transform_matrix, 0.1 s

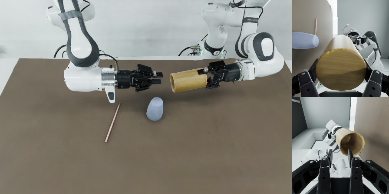R 501 22 262, -10 99 -9, -1 -9 -100, 37. L 477 184 229, 15 -98 -12, 1 -12 99, 79. Camera 1035 -52 876, -59 3 -81, 2 100 2
right matrix: 0.995 -0.008 -0.104 0.501 0.103 -0.088 0.991 0.022 -0.017 -0.996 -0.086 0.262; gripper: 0.037
left matrix: 0.989 0.010 0.146 0.477 0.147 -0.115 -0.982 0.184 0.007 0.993 -0.115 0.229; gripper: 0.079

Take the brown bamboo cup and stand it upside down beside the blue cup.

right matrix: 0.997 -0.035 -0.064 0.506 0.049 -0.329 0.943 -0.018 -0.054 -0.944 -0.327 0.230; gripper: 0.036
left matrix: 0.993 0.048 0.111 0.478 0.121 -0.387 -0.914 0.176 -0.001 0.921 -0.390 0.219; gripper: 0.038
